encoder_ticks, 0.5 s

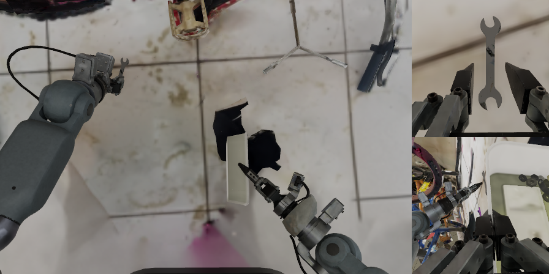R joints -71 42 -24 88 115 1 -27, 324 -84 150, 65 68 -33, -22 -24 -94, 2. L joints 30 -60 25 -53 -53 38 -2, 576 255 31, 39 -11 -92, -26 -96 0, 33. Camera 369 14 1001, 3 -1 -100, -1 -100 1
1235,2531,1778,3055,3362,2062,1745,2,2386,1370,2329,1440,1443,2483,2021,33

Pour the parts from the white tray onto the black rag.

1233,2536,1782,3021,3379,2030,1691,0,2386,1370,2329,1440,1443,2483,2021,32
